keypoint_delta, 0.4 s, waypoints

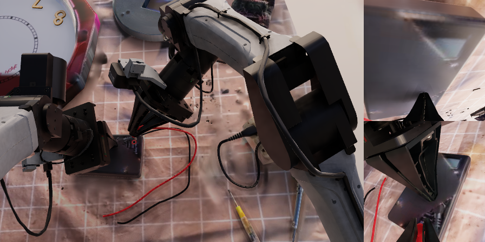R -120 658 331, -68 51 -53, -42 32 85, 7. L -168 681 310, 34 90 26, -19 -20 96, 0. Camera 716, -6 89 46, 100 6 0

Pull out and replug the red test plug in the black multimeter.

R499500501494494505500490492 L499505495498502498498502498
